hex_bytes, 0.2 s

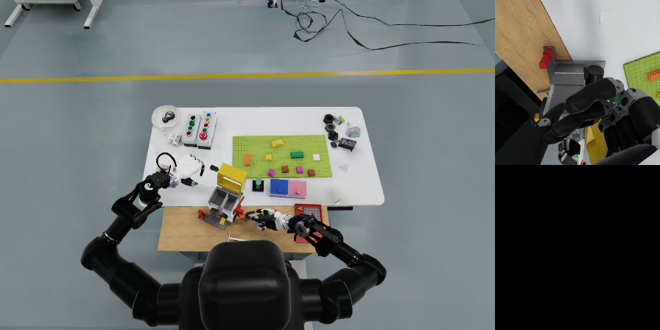R 5 1027 287, -94 -15 31, 5 84 55, 41, tips -72 107 181, -80 176 201, -69 120 145, -87 120 134, -108 124 126. L -196 962 418, 34 93 -16, 41 1 91, 31, tips -1 140 171, 4 195 183, 17 143 132, 32 153 122, 53 161 116. Camera 1193, 0 89 45, 100 0 0

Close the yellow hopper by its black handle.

80480882E7E283585581F8008008008008008008008008008008008008008008006E995E6717F782F7FA9D2800800800800800800800800800800800800800800800
